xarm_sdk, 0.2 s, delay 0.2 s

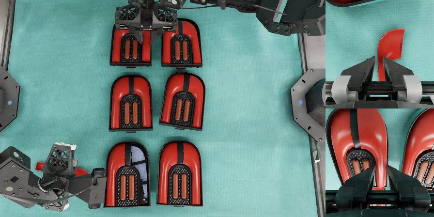R 171 27 66, -16 4 -99, -1 -100 -4, 20. L -173 217 20, 25 -4 -97, -96 12 -25, 14. Camera -192 -10 791, 23 -1 -97, 1 -100 1
right.set_servo_cartesian([171.2, 27.2, 66.1, -178.0, 9.2, -0.4])
right.set_gripper_position(261)
left.set_servo_cartesian([-172.7, 216.9, 19.8, -165.4, -0.5, -97.5])
left.set_gripper_position(178)

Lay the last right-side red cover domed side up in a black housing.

right.set_servo_cartesian([164.2, 28.4, 64.9, -178.2, 9.6, 0.0])
right.set_gripper_position(400)
left.set_servo_cartesian([-172.4, 216.9, 19.8, -165.5, -0.4, -97.5])
left.set_gripper_position(0)
